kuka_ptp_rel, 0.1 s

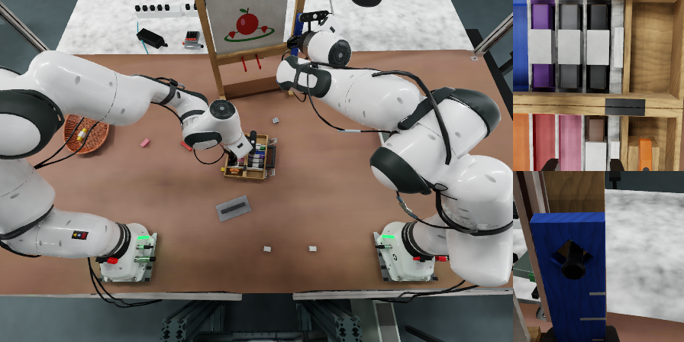R joints 68 41 -40 -97 57 188 -22, 745 -139 300, 85 18 -50, 21 -98 0, 31. L joints -6 24 -43 -131 33 146 19, 335 118 64, 2 -1 -100, -100 8 -2, 36. Camera -58 18 928, 36 1 -93, 0 -100 -1

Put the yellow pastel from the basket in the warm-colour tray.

R: GRIP(0.0)
L: PTP_REL {A1 1.63, A2 -1.35, A3 -0.39, A4 -1.19, A5 -1.15, A6 0.66, A7 0.99}
L: GRIP(48.1)
